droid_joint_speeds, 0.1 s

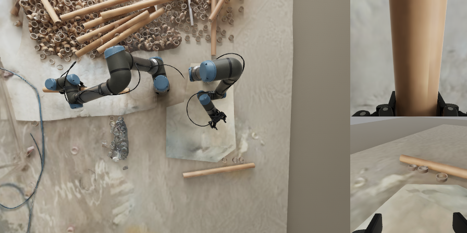R joints -275 -100 -152 43 117 -14, -450 -164 177, -84 -37 -40, -40 91 0, 88. L joints 0 -121 -83 -80 94 14, 116 834 77, -6 -22 -97, 96 -26 0, 46. Camera -193 258 1477, -6 -6 -100, -25 -96 7

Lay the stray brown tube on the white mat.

[0.00, 0.00, 0.00, 0.00, 0.00, 0.00, 0.00, 0.00, -0.15, -0.12, 0.27, 0.00, 0.00, 0.75]
